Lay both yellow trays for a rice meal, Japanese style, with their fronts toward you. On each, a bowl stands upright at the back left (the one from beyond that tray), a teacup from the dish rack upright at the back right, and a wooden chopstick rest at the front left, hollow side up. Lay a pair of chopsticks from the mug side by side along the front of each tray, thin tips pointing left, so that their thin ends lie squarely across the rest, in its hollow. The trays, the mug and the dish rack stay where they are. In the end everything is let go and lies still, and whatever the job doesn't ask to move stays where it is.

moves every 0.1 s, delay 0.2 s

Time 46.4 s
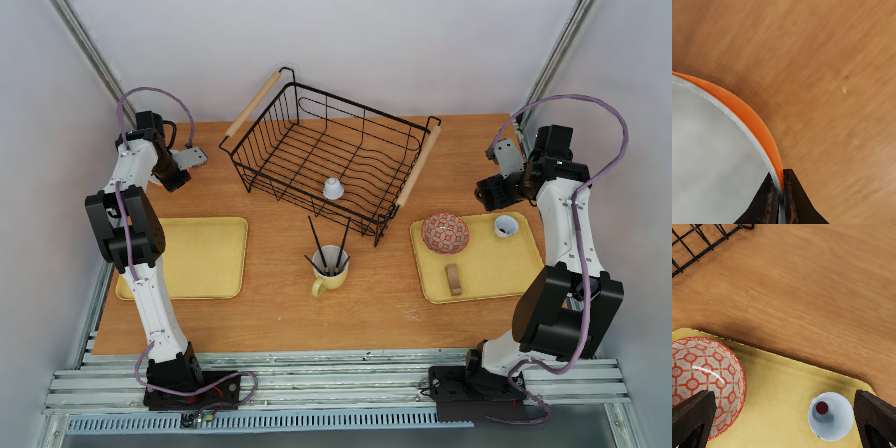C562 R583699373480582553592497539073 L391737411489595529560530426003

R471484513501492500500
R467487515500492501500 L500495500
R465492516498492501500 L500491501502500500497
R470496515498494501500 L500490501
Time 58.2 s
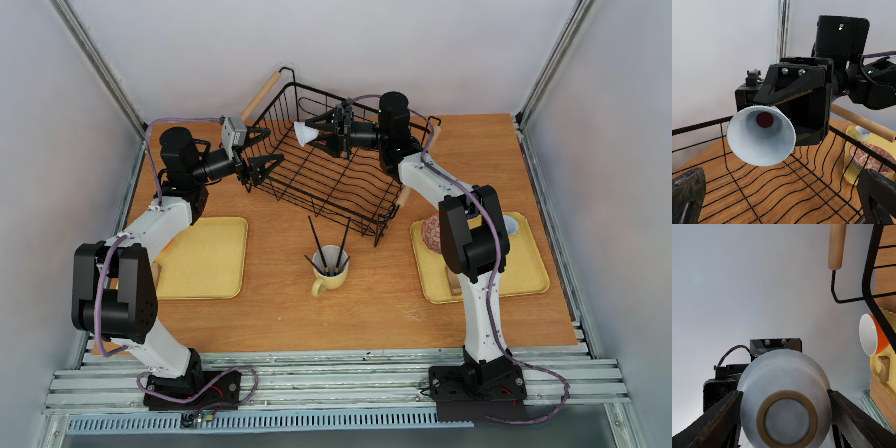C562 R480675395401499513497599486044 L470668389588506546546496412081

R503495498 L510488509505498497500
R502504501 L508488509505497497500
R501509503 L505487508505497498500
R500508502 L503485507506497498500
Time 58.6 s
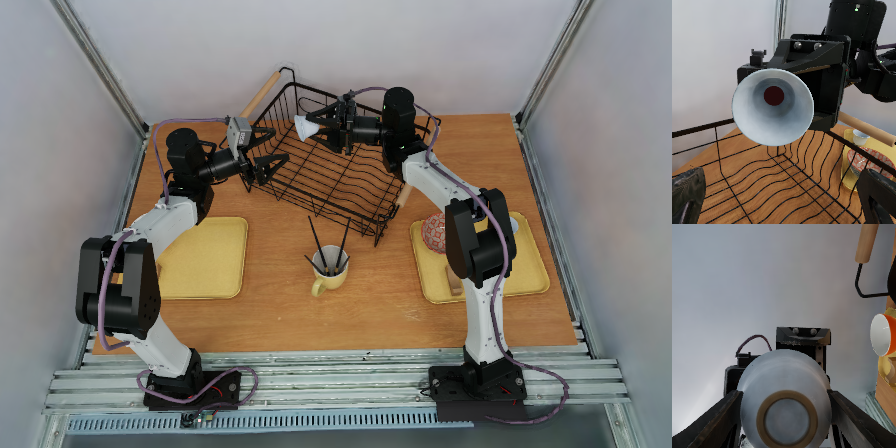C562 R481668393401496512495599491044 L473669390589504545545495411081

R499508502 L502485507506497498500
R499508502 L502485507506497498500
R499508502 L502486507505497498500
R499507502 L502487506505498498500
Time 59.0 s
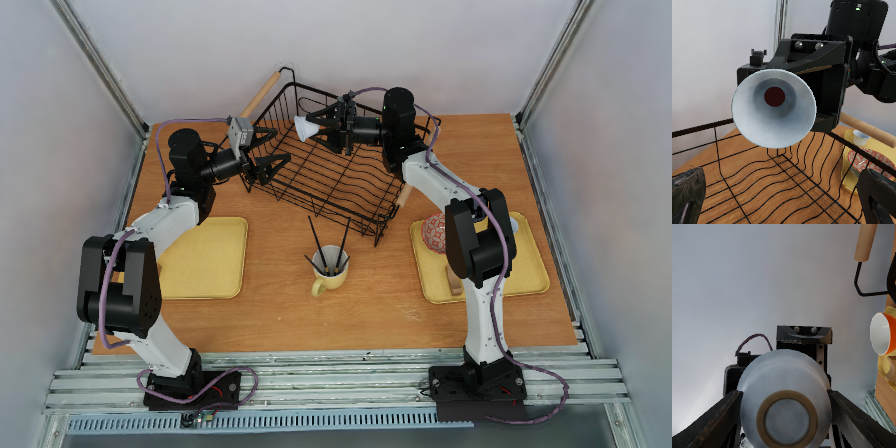C562 R481668393401496512495599491044 L473669390589504545546495411081

R499507502 L502489504504499499500
R499507502 L501493502
R499507502 L500497501
R500506502
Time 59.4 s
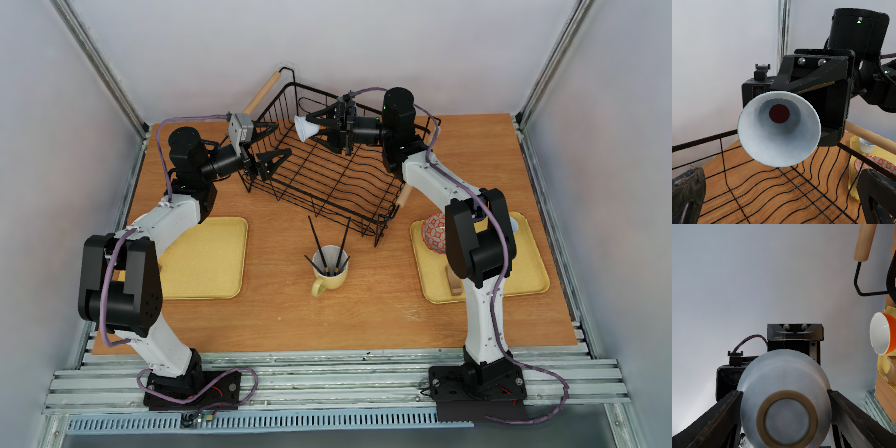C562 R481669393401496512495599491044 L473666391588501547547499412081

R500505502
R500503501
hold
hold
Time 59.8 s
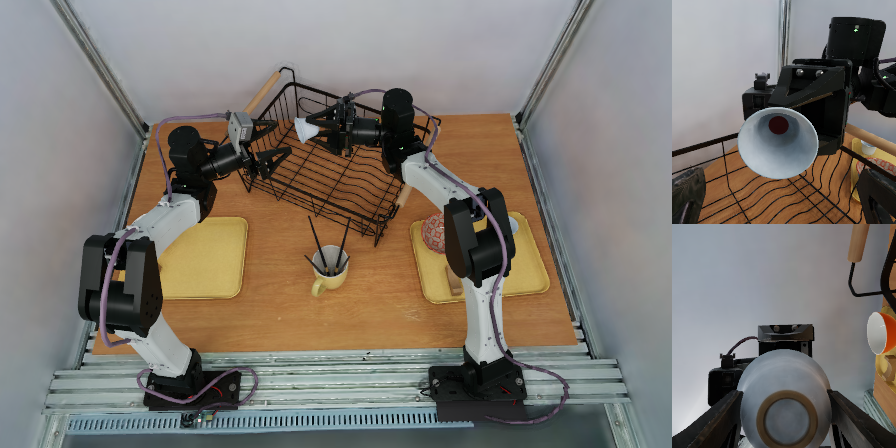C562 R481670393401497512496599489044 L473665392588500547547499412081

hold
L503502502
L506503504499501501500
L512504508498503501500
L516505510498504501500
L513506507498503501500
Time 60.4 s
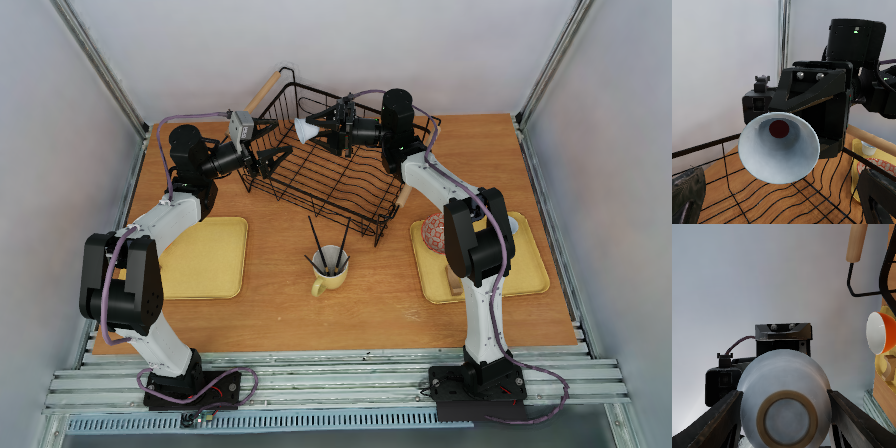C562 R481670393401497512496599489044 L474665393588500547547500412081

L512507506497502501500
L511505504
L511503505
L509504503
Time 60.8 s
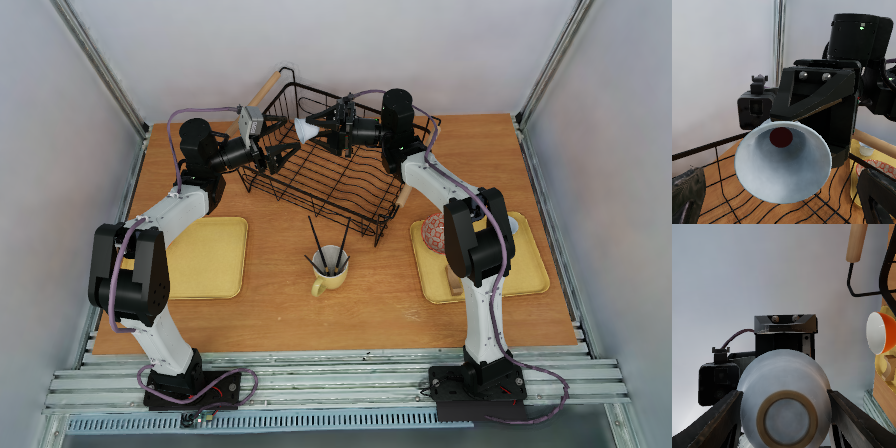C562 R481670393401497512496599489044 L479666395590501544544499410081

L507505503
L506504504
L507503505
L507504504
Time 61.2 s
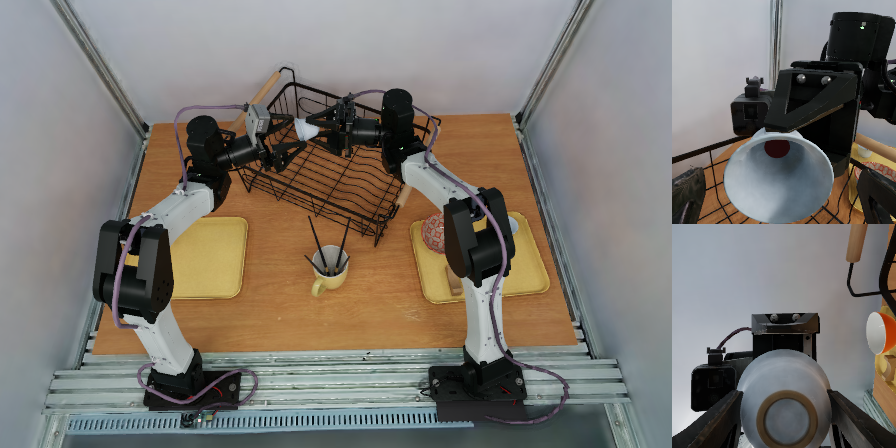C562 R481671393401497512496599489044 L482666396590501543543498410081

L506504503
L505504503
L503503503
L502503502
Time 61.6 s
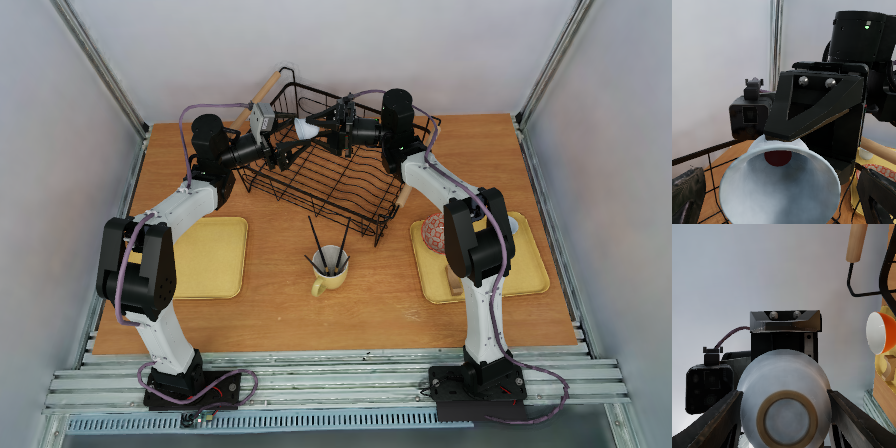C562 R481671393401497512496599489044 L484666397590501543543498410081

L501504501
L501504500
L501504500
L501504500
L500503500
L500503500
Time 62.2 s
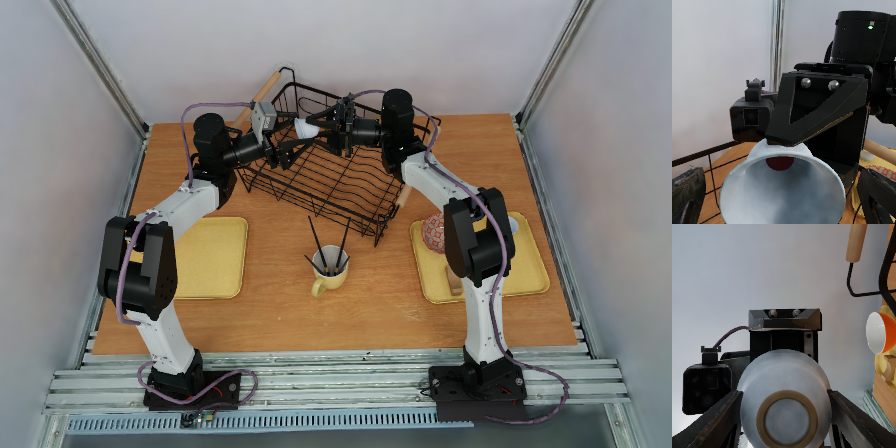C562 R481671393401497512496599489044 L484666398590501543543498410081

hold
hold
hold
hold
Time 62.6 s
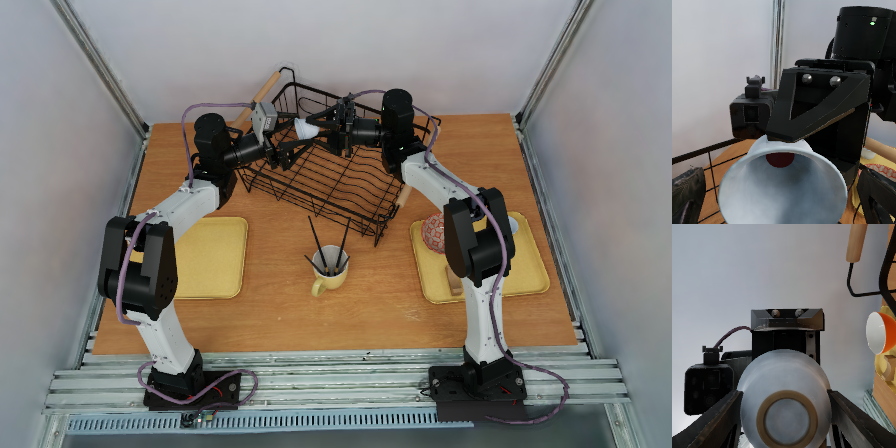C562 R481671393401497512496599489044 L484667398590502544544498410081

L500500500500500500462
L500500500500500500462
L500500500500500500476
L500500501500500500488
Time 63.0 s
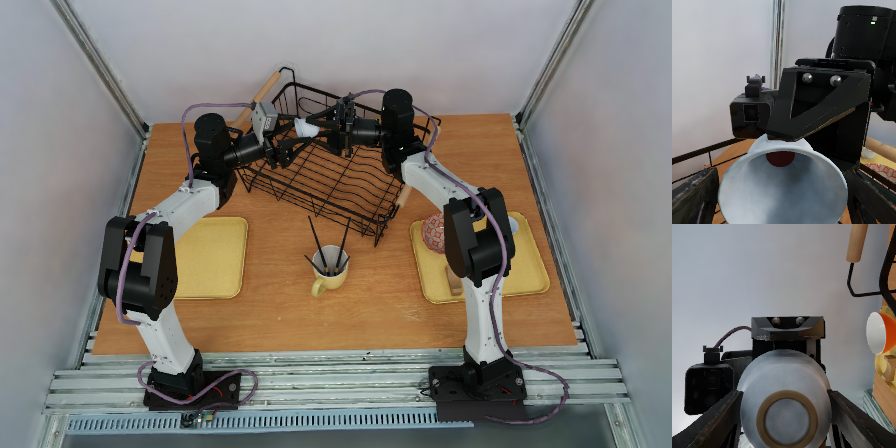C562 R481670393401497512496599489044 L485667398590502543543498410061

L500500500500500500488
L500500500500500500488
R500499500500499500525
R500499500500499500525
R500499500500500500520
